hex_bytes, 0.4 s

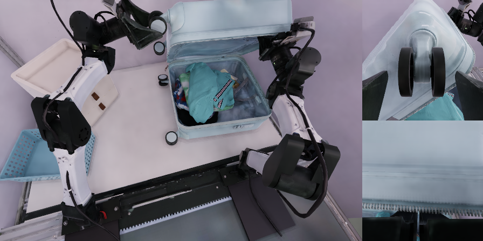R 284 337 558, -25 -33 91, 96 1 27, 0. L -78 287 536, 95 -28 16, 16 -1 -99, 84. Camera 720, 0 85 53, 100 0 0

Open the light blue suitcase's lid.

8E786EB177F074E7E3FFF7C486057190988F7E0000
